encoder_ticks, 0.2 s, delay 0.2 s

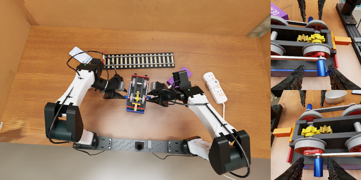R joints 18 81 48 -34 -54 -52, 236 -38 155, -2 84 -55, 99 -8 -15, 30. L joints -4 96 66 -71 55 94, 242 94 166, -18 -81 -56, -98 12 15, 32. Camera 28 31 901, 31 1 -95, 5 -100 1
2252,2965,2599,1665,1438,1458,30,1999,3136,2795,1235,2678,3112,32

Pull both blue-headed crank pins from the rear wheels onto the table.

2251,2970,2600,1665,1458,1475,29,1980,3117,2761,1265,2681,3070,31
